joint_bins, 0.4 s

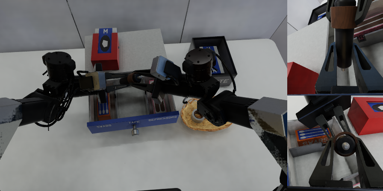R joints 30 110 -58 -35 38 -21, 356 -4 200, 35 91 -24, 93 -31 19, 31. L joints -23 116 -59 -37 -53 46, 371 28 167, 22 -95 -22, -87 -9 -48, 24. Camera 43 -8 686, 47 -2 -88, -5 -100 0

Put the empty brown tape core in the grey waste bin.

116 106 120 164 137 122 54 128 128 128 128 128 128 31
